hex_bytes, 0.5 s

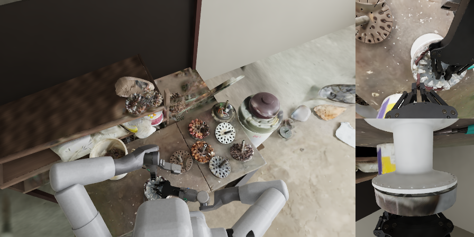R -125 1137 241, -94 24 25, -26 0 -97, 15. L -128 1108 298, 0 100 -2, -5 -2 -100, 7. Camera 1276, -1 87 50, 100 1 0

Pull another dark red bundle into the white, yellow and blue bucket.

800800800800800800FFF45D6DD5257FA80A8C9FFF
